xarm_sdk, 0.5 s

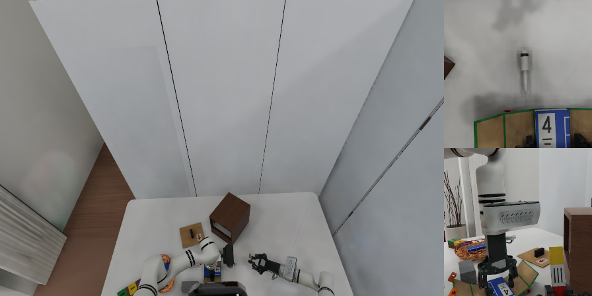R 305 -156 115, 42 88 -20, 90 -43 1, 15. L 290 38 20, 1 2 -100, -100 1 -1, 56. Camera -48 -35 1271, 69 -1 -72, -4 -100 -3
right.set_servo_cartesian([305.2, -155.6, 114.8, 178.5, -78.2, 66.3])
right.set_gripper_position(213)
left.set_servo_cartesian([290.0, 37.6, 20.4, -179.5, 0.9, -90.3])
left.set_gripper_position(789)

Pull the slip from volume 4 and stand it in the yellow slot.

right.set_servo_cartesian([306.0, -145.0, 115.1, 178.6, -78.3, 66.2])
right.set_gripper_position(0)
left.set_servo_cartesian([289.4, 38.2, 43.8, -179.4, 1.0, -90.3])
left.set_gripper_position(809)
